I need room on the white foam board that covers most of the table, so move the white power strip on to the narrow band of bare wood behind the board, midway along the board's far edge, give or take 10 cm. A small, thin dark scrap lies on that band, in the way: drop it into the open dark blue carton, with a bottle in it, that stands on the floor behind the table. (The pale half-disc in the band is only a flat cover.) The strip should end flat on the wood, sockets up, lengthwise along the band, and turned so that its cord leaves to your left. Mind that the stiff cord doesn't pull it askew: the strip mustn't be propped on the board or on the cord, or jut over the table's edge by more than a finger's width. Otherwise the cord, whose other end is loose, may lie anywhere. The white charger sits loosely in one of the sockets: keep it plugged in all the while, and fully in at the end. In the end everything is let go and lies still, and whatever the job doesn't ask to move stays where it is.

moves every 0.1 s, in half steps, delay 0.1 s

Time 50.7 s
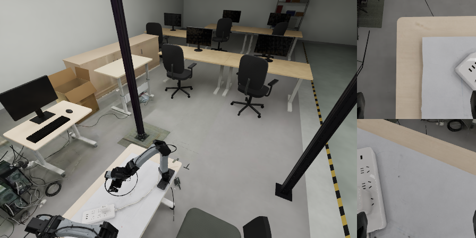C538 R375789429426567499498500600098 L329766345451583525545500589097

R498508505
R499508503
R499508503
R499508503
R499508503
R499508503
R499508503
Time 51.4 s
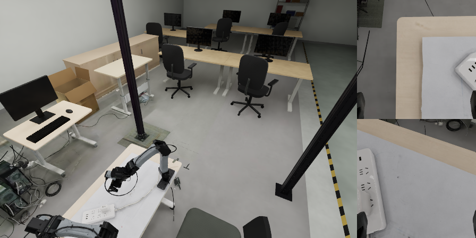C538 R375789430426567500500500600098 L329766345451583525545500589097

R499508503
R500508500
R500506500
R500506500
R500504500
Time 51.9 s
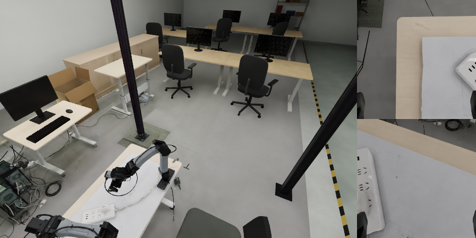C538 R375789430426567501500500600098 L329766345451583525545500589097

R500504500
R500504500
R500504500
R500504500
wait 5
R512486523500504496500 L515510519500492504500
R524470544499506494500 L529520541500484509500
R533454562498510492500 L540526553502478512500
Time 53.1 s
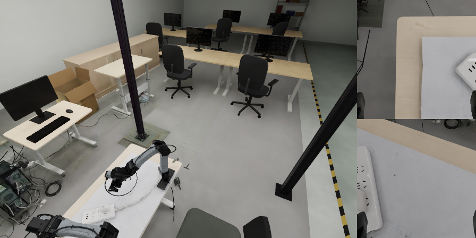C538 R375791432428569503502498600098 L330768347451584525545500590097

R539432563495510496500 L539518552503468519500
R540426558493508495500 L529514546503460523500
R540428553493506495500 L526518545503456523500
R531446533494502497500 L508508523503460519500
R534450534494502494500 L506508519504456520500
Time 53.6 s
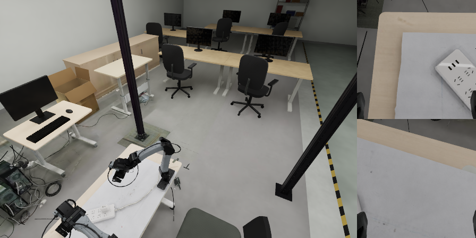C538 R381782447431572509512498599098 L343775362444580522540503592097

R536448537494502494500 L511508524505454522500
R537436552494506494500 L527518542505456522500
R530442534495502498500 L514510522505460518500
R534444534495500498500 L510512518504456520500
R538448536494500494500 L513516520504454520500
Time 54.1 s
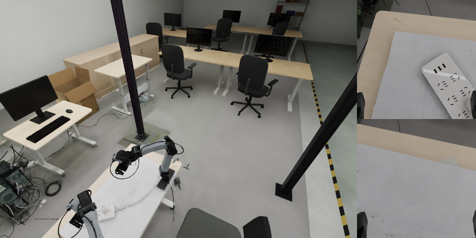C538 R387775457436575513519499598098 L350778372435575514525504597097

R542440552496502493500 L531524540502456521500
R531446533 L517518518501462518500
R538450532496498497500 L516514512500460521500
R542456536496500493500 L518504517504458525500
R546448552496504493500 L532508537503460526500
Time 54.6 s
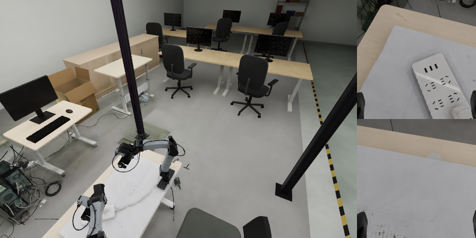C538 R392769467441579516525499597098 L356785382429571503509505599097

R537452535 L521502523503468523500
R540460533496496497500 L515506515503464526500
R546464539495496496500 L514510513503462526500
R549460553495500496500 L520520528499462528500
R553458556495498498500 L516538521498470526500
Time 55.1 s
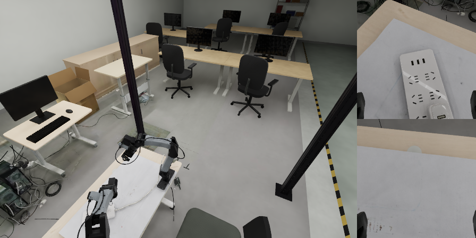C538 R399764480447582520533498594098 L363791392424565492491503600097

R554464553495496498500 L506542506497476524500
R553470548496494497500 L496542497498480522500
R553476547496492497500 L491548496495484521500
R549480544496492497500 L489554497494486519500
R545482542496492500500 L489554497493490517500
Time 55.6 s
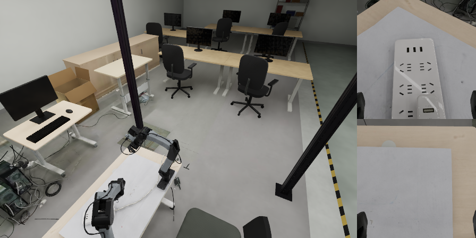C538 R410761497454585523542498591098 L366803397422559481477501597097

R529482521496488502500 L490538494492494515500
R521484514497486504500 L491516491492498515500
R515484510497486504500 L490498490493500513500
R515484515497490504500 L491492487491502512500
R510484510497490504500 L492492486488502511500
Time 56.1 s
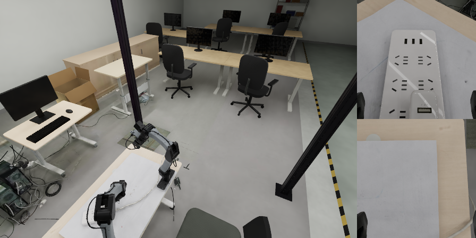C538 R418761506457587523545498590098 L366810398421558479473498596097

R506484503497490504500 L491492484488502511500
R503484501498490505500 L493492483488502511500
R503484501498490505500 L493492483488502511500
R503484501498492505500 L493492483488502511500
R501482502498492505500 L493492483485502510500
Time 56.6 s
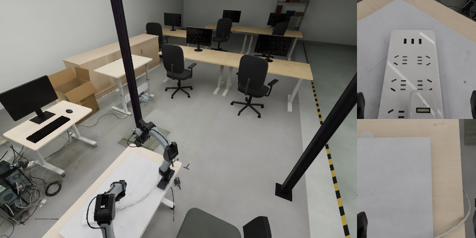C538 R421762510459588522545499589098 L366810398421558479473497596097

R500482500499492507500 L493492483485504510500
R497482495499492507500 L493492483485504510500
R494484489499490507500 L493492483485504510500
R492484486499490507500 L493492483485504510500
R492482486499492507500 L493492483485504510500
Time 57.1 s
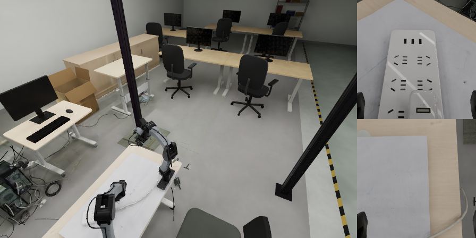C538 R422762512459589522545498589098 L366810398421558479472497596097

R493482488499492507500 L493492483485504510500
R492482489499492507500 L494492485486502508500
R492482489499492507500 L495494487489502506500
R492482489499494507500 L497496490493500504500
R492484489499494507500 L498498492
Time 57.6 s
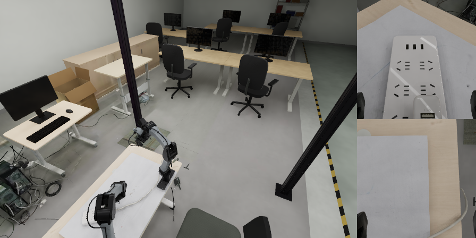C538 R422762512459589522545498589098 L365809397419554478474500597097

R492482489499494507500 L499498494
R492482489499494507500 L499498494
R492482489499494507500 L499500494
R492484489499494507500 L499500494
R492484489499494507500 L501500493
R493486488499494507500 L501500493
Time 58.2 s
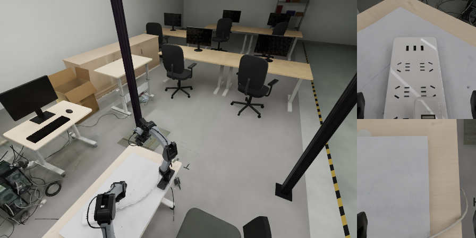C538 R422761512459588522544499590098 L365809397418553478474500597097

R494488489499494507500 L501500493
R494488489501494506500 L499500494
R494488489500494504500 L499500494
R495488491500494504500 L500500496
R495488491501494506500 L500500496
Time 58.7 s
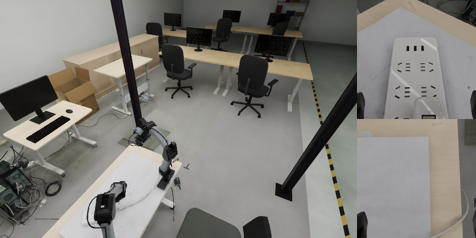C538 R422761511458588521544499590098 L365809397418553478474500597097

R495488491501494506500 L500500496
R495488491501494506500
R495488491501494506500
R495488491500496504500
R495488491501496506500
R496488493500496504500
R496488493500496504500
R496488493500496504500
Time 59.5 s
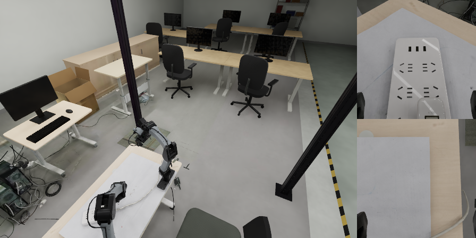C538 R421761511458588521544499590098 L365809396418553477474502596097

R496490493
R496492493
R497492495
R499494494
R499494494
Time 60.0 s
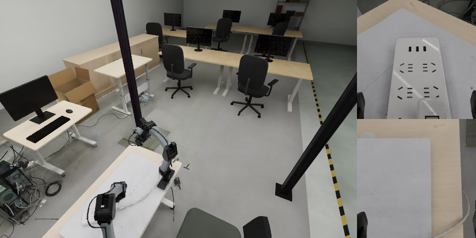C538 R421760511457588520543500590098 L365809396418553477474502596097

R499494494
R499494494
R499494494
R499494494
R500494496
R499494498
R499494498
R499496498
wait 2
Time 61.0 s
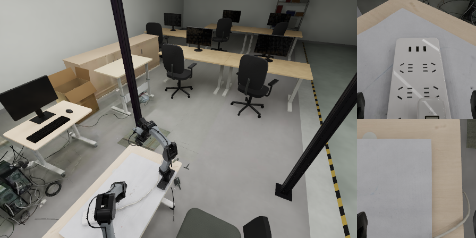C538 R421760510456588520542500591098 L365809396418553477474502596097

L504514503
L509528504
L511538503
L509540504
L506534503
L505524504
L505520504
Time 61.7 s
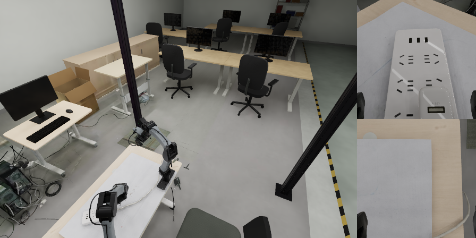C538 R421760510456587520542500591098 L366815396418552476474504596097

L504522503
L504524503
L503526501
L504526503
L504520503
